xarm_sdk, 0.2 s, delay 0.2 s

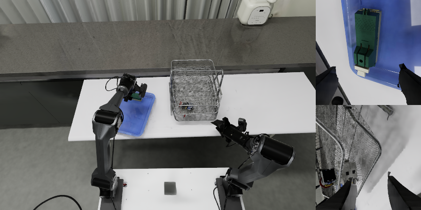R 291 -268 90, 76 43 -49, -40 -28 -87, 36. L 506 219 122, 41 14 -90, -89 27 -36, 71. Camera -165 43 956, 56 1 -83, -1 -100 -2
right.set_servo_cartesian([290.9, -268.5, 89.9, -119.2, -2.4, -59.1])
right.set_gripper_position(309)
left.set_servo_cartesian([506.4, 218.5, 121.6, -158.3, 13.4, -101.6])
left.set_gripper_position(609)

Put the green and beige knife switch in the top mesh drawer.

right.set_servo_cartesian([290.3, -270.4, 97.8, -116.5, 0.6, -62.1])
right.set_gripper_position(303)
left.set_servo_cartesian([514.4, 221.5, 120.3, -157.4, 13.4, -101.5])
left.set_gripper_position(597)
